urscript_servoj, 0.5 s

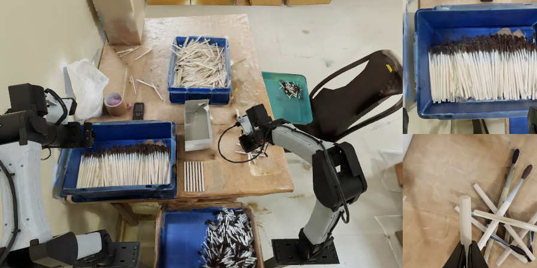R joints 21 105 71 -33 -3 -5, 389 -168 106, 35 18 -92, 46 -89 0, 6. L joints 13 76 98 -84 6 11, 270 376 355, 48 0 -88, 2 -100 1, 98. Camera -112 26 950, 55 -2 -84, -2 -100 1
servoj([0.3747, 1.8398, 1.2401, -0.5684, -0.0458, -0.0941]) # right
rq_move(241) # right
servoj([0.2309, 1.3307, 1.7186, -1.4732, 0.1091, 0.1853]) # left
rq_move(0) # left

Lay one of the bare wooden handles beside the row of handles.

servoj([0.6763, 2.0583, 1.5300, -0.8620, 0.0480, 0.4677]) # right
rq_move(252) # right
